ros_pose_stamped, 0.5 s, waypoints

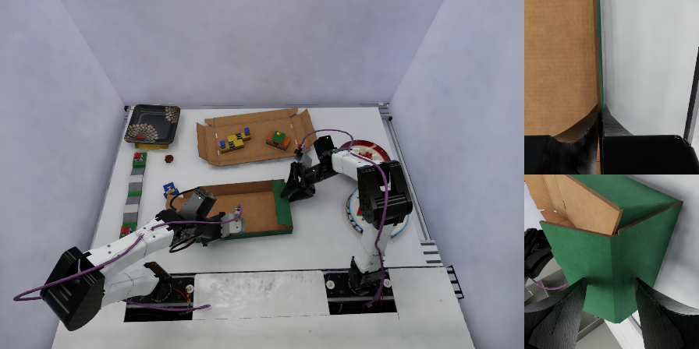R 284 -101 69, -7 81 -59, 2 -59 -81, 47. L 154 113 45, 9 -62 -78, -100 -6 -6, 3. Camera -158 4 953, 51 -2 -86, -3 -100 1
right_pose: {position: {x: 0.2845, y: -0.1008, z: 0.0690}, orientation: {x: -0.890, y: -0.024, z: 0.025, w: 0.454}}
right_gripper: {position: 0.0473}
left_pose: {position: {x: 0.1538, y: 0.1133, z: 0.0445}, orientation: {x: 0.681, y: -0.654, z: 0.259, w: 0.204}}
left_gripper: {position: 0.0026}

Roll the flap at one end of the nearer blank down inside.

right_pose: {position: {x: 0.2835, y: -0.0960, z: 0.0569}, orientation: {x: -0.948, y: -0.027, z: 0.014, w: 0.317}}
right_gripper: {position: 0.0461}
left_pose: {position: {x: 0.1446, y: 0.1118, z: 0.0407}, orientation: {x: 0.667, y: -0.671, z: 0.241, w: 0.217}}
left_gripper: {position: 0.0000}
